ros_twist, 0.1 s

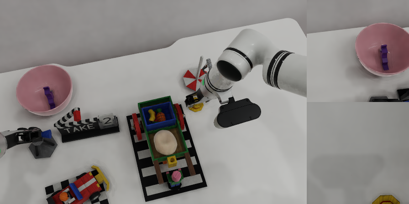R 471 -153 40, 26 1 -96, -8 100 -1, 42. L 438 290 148, 50 -9 -86, -16 -99 1, 59. Camera 111 68 804, 45 -11 -89, -25 -97 0

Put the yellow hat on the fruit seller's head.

right_twist: {linear: {x: 0.004, y: -0.001, z: -0.029}, angular: {x: 0.00, y: 0.00, z: 0.00}}
right_gripper: {position: 0.042}
left_twist: {linear: {x: 0.000, y: 0.000, z: 0.000}, angular: {x: 0.00, y: 0.00, z: 0.00}}
left_gripper: {position: 0.060}
